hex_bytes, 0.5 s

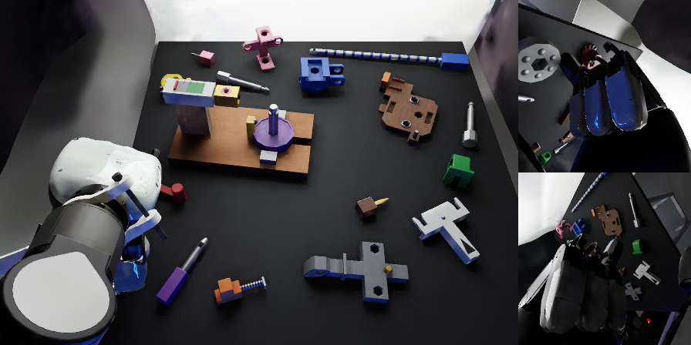R 351 279 316, 0 100 0, 85 0 -53, 62, tips 39 115 69, 42 29 76, 23 74 4, 38 72 -9, 49 71 -26. L -157 427 198, 24 97 1, -9 2 100, 43, tips 33 -106 76, 34 -37 78, 17 -76 7, 31 -76 -4, 42 -80 -24. Camera 463, -2 83 56, 100 3 0

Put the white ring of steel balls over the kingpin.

8008008008008008004C580080080080080080080080080080080080080080080081D8067F980481B7DCFFF800800800800800800800800800800800800800800800
